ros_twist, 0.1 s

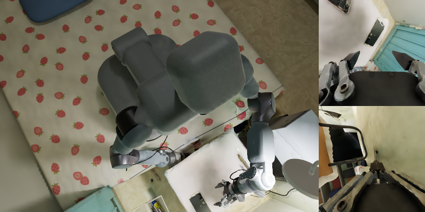R 281 30 60, 37 79 -48, -22 -43 -87, 2. L 472 -62 382, 7 -61 -79, 51 -66 55, 92. Camera 124 -184 1516, -19 12 -98, 54 84 0

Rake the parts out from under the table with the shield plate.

right_twist: {linear: {x: 0.001, y: -0.001, z: -0.018}, angular: {x: 0.00, y: 0.00, z: 0.00}}
right_gripper: {position: 0.000}
left_twist: {linear: {x: 0.000, y: 0.000, z: 0.000}, angular: {x: 0.00, y: 0.00, z: 0.00}}
left_gripper: {position: 0.092}
